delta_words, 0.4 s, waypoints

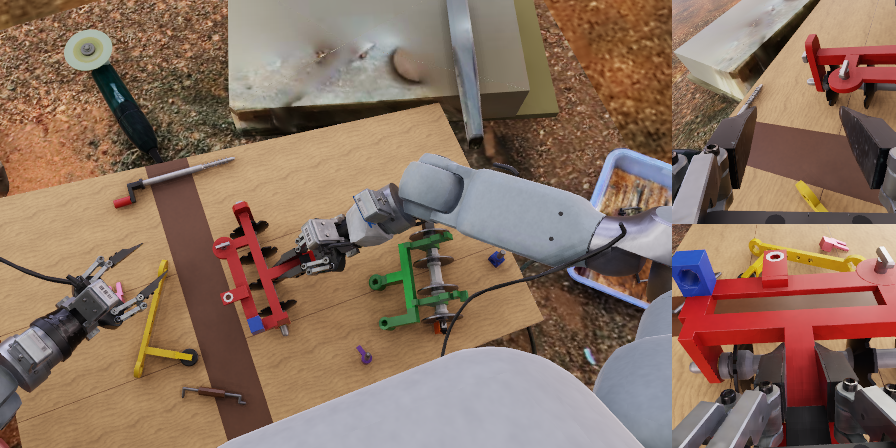R -96 1009 255, -81 50 -31, -35 0 94, 18. L -287 934 254, 56 40 72, 66 31 -69, 55. Camera 1213, 0 95 32, 100 0 0

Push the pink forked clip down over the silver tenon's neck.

R right 0 tipaway 0 close 18 L left 33 down 6 near 35 tipnear 9 ccw 31 tipright 11 open 1
